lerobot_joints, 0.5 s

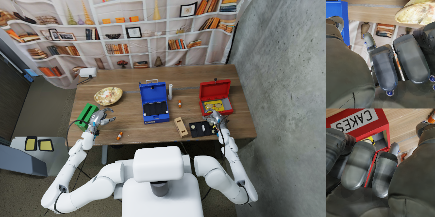R joints -97 -40 19 -114 -5 -4 0, 451 -363 92, 42 54 -73, -77 64 4, 36, tips -57 -137 236, -55 -181 235, -27 -142 136, -6 -143 132, 16 -145 129. L joints 109 63 -26 -114 -2 -11 11, 457 307 185, 32 -65 -69, 93 35 11, 35, tips -50 146 227, -49 192 228, -21 153 127, 0 156 123, 20 157 118. Camera -143 -14 1345, 47 -3 -88, -8 -100 -1
{"right_j1.pos": -97.5, "right_j2.pos": -39.6, "right_j3.pos": 18.7, "right_j4.pos": -113.6, "right_j5.pos": -5.1, "right_j6.pos": -3.8, "right_j7.pos": 0.1, "right_grip.pos": 37, "right_thumb_x.pos": -56.9, "right_thumb_y.pos": -137.3, "right_thumb_z.pos": 236.3, "right_index_x.pos": -55.0, "right_index_y.pos": -181.0, "right_index_z.pos": 235.1, "right_middle_x.pos": -26.7, "right_middle_y.pos": -141.9, "right_middle_z.pos": 136.5, "right_ring_x.pos": -5.7, "right_ring_y.pos": -143.5, "right_ring_z.pos": 132.1, "right_little_x.pos": 15.8, "right_little_y.pos": -145.2, "right_little_z.pos": 128.5, "left_j1.pos": 109.0, "left_j2.pos": 63.5, "left_j3.pos": -25.7, "left_j4.pos": -113.6, "left_j5.pos": -1.9, "left_j6.pos": -10.7, "left_j7.pos": 10.6, "left_grip.pos": 37, "left_thumb_x.pos": -50.2, "left_thumb_y.pos": 146.5, "left_thumb_z.pos": 227.1, "left_index_x.pos": -49.0, "left_index_y.pos": 191.8, "left_index_z.pos": 228.0, "left_middle_x.pos": -21.4, "left_middle_y.pos": 153.1, "left_middle_z.pos": 127.5, "left_ring_x.pos": -0.4, "left_ring_y.pos": 155.9, "left_ring_z.pos": 123.1, "left_little_x.pos": 20.2, "left_little_y.pos": 157.3, "left_little_z.pos": 118.2}

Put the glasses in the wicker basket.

{"right_j1.pos": -87.0, "right_j2.pos": -53.0, "right_j3.pos": 16.8, "right_j4.pos": -93.9, "right_j5.pos": -7.5, "right_j6.pos": 18.9, "right_j7.pos": 8.0, "right_grip.pos": 40, "right_thumb_x.pos": -56.9, "right_thumb_y.pos": -137.4, "right_thumb_z.pos": 236.3, "right_index_x.pos": -55.0, "right_index_y.pos": -181.0, "right_index_z.pos": 235.1, "right_middle_x.pos": -26.6, "right_middle_y.pos": -141.9, "right_middle_z.pos": 136.5, "right_ring_x.pos": -5.7, "right_ring_y.pos": -143.5, "right_ring_z.pos": 132.1, "right_little_x.pos": 15.8, "right_little_y.pos": -145.2, "right_little_z.pos": 128.5, "left_j1.pos": 109.0, "left_j2.pos": 63.5, "left_j3.pos": -25.7, "left_j4.pos": -113.6, "left_j5.pos": -1.9, "left_j6.pos": -10.7, "left_j7.pos": 10.6, "left_grip.pos": 40, "left_thumb_x.pos": -50.2, "left_thumb_y.pos": 146.7, "left_thumb_z.pos": 227.1, "left_index_x.pos": -48.8, "left_index_y.pos": 191.5, "left_index_z.pos": 227.9, "left_middle_x.pos": -21.4, "left_middle_y.pos": 153.1, "left_middle_z.pos": 127.5, "left_ring_x.pos": -0.4, "left_ring_y.pos": 155.8, "left_ring_z.pos": 123.1, "left_little_x.pos": 20.2, "left_little_y.pos": 157.3, "left_little_z.pos": 118.2}
